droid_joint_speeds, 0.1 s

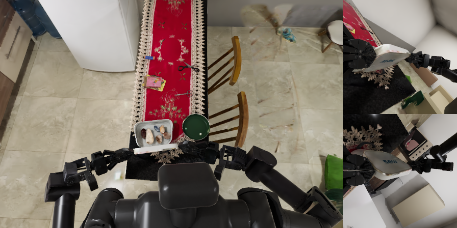R joints 17 -64 16 -135 11 -21 19, 279 -18 133, 29 94 -20, 60 -2 80, 0. L joints 43 30 33 -122 11 -46 -65, 246 206 130, 40 -88 -25, -67 -10 -74, 0. Camera 33 41 1104, 38 -1 -93, 1 -100 2

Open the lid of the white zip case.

[0.37, 0.25, -0.18, 0.15, 1.01, -0.45, -0.60, 1.00, -0.18, -0.40, -0.01, 0.37, -0.34, -0.99, 0.07, 1.00]
